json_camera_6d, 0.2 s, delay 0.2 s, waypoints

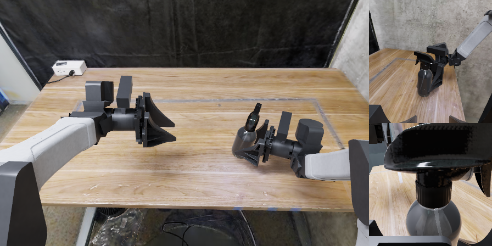R 184 79 709, -89 -22 40, 44 -64 63, 56. L -36 24 584, 99 0 14, 10 67 -73, 50. Camera 635, -1 -69 -73
{"right": {"position": [0.184, 0.079, 0.709], "rotation": [-0.116, -0.741, -0.662, 0.442, -0.635, 0.634], "gripper": 0.056}, "left": {"position": [-0.036, 0.024, 0.584], "rotation": [0.091, -0.739, -0.667, 0.100, 0.673, -0.733], "gripper": 0.050}}

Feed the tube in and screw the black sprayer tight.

{"right": {"position": [0.252, 0.056, 0.728], "rotation": [-0.120, -0.761, -0.637, 0.659, -0.541, 0.523], "gripper": 0.015}, "left": {"position": [-0.069, 0.011, 0.569], "rotation": [0.191, -0.723, -0.663, 0.244, 0.690, -0.682], "gripper": 0.050}}
